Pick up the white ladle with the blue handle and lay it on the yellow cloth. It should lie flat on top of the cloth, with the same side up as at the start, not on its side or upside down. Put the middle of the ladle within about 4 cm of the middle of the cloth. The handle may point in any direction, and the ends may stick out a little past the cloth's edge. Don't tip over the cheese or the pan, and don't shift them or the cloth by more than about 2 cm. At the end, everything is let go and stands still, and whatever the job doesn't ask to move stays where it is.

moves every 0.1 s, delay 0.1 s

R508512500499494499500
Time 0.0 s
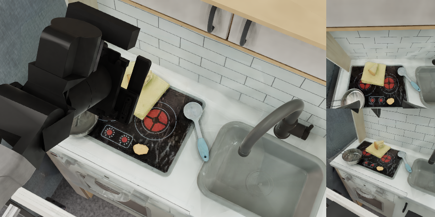C566 R483650329534568565588502452074

R516525500498489498500
R521534500497485497500
R521547500494481497492
R519552503493478497492
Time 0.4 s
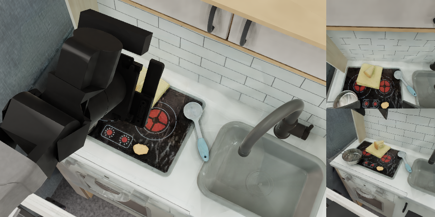C566 R491656327531567568592498461065

R518552505493478497500
R518553504493477497496
R519552504494476497494
R519550503495477497500
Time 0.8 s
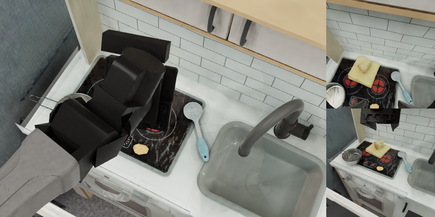C566 R498666328522569569597493476058

R519552502495477498500
R517552502495477498500
R516550502495478498500
R517550501496480498500
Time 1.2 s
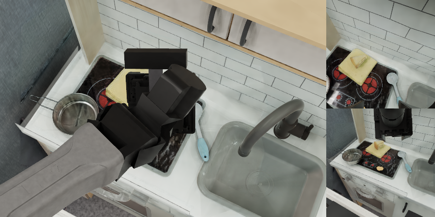C566 R506680328509572569599490497060

R519546502497483498500
R520541503498487498500
R517532504499490498500
R515524506501492498500
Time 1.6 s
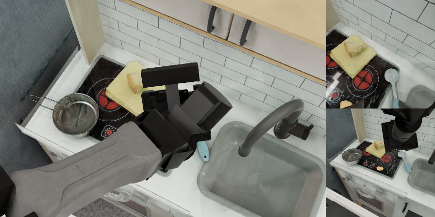C566 R512692327502574567599490508060

R514519506502495499500
R514519505501496500500
R511519503
R508519502
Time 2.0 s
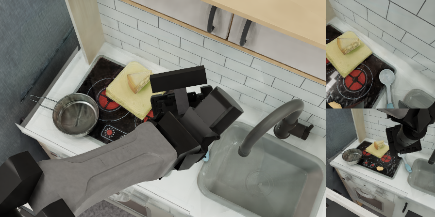C566 R516695329502573568599488511060

R506518501
R506517500
R507518500
R507518500
